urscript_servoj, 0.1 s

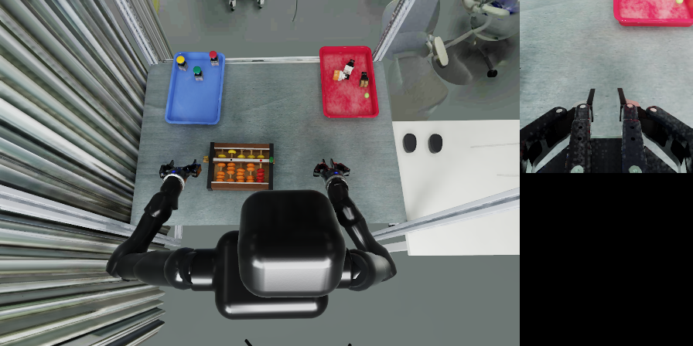R joints 0 -25 22 -117 68 30 57, 402 -233 118, 74 1 -67, 2 -100 0, 29. L joints -2 47 -24 -109 -41 30 -37, 404 337 117, 74 1 -68, -2 100 0, 88. Camera 8 14 1247, 30 2 -96, 1 -100 -2
servoj([-0.0021, -0.4368, 0.3757, -2.0426, 1.1947, 0.5202, 0.9886]) # right
rq_move(172) # right
servoj([-0.0421, 0.8146, -0.4215, -1.9086, -0.7151, 0.5158, -0.6495]) # left
rq_move(1) # left

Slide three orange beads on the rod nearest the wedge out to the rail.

halt
